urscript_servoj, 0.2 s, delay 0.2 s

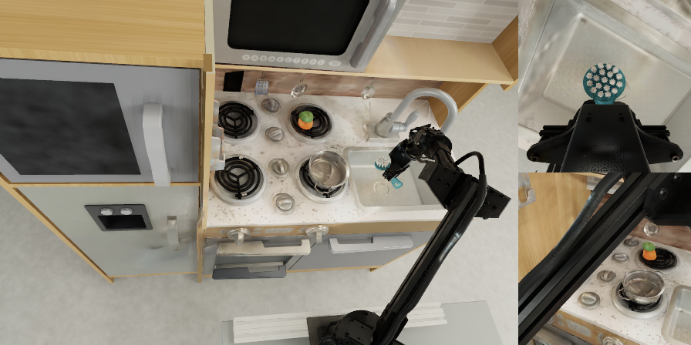R joints -32 51 -20 0 56 -61, 368 -230 94, 1 0 -100, 49 -87 1, 19. Camera 3 250 767, 47 -18 -86, -9 -98 16
servoj([-0.5623, 0.8968, -0.3467, 0.0034, 0.9860, -1.0704])
rq_move(169)

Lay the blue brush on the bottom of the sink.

servoj([-0.5775, 1.0278, -0.4101, 0.0088, 0.9273, -1.0242])
rq_move(255)
